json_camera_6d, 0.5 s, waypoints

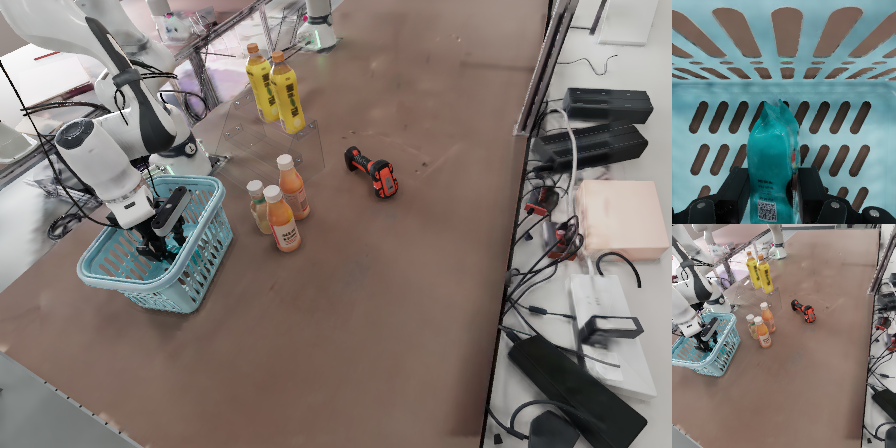R -395 74 863, 17 65 74, -19 76 -62, 35. Camera 718, -11 -65 -75
{"arm": {"position": [-0.395, 0.074, 0.863], "rotation": [0.967, 0.029, -0.253, -0.186, 0.759, -0.624], "gripper": 0.035}}

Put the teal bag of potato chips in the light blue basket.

{"arm": {"position": [-0.393, 0.092, 0.881], "rotation": [0.967, 0.028, -0.255, -0.187, 0.759, -0.624], "gripper": 0.035}}
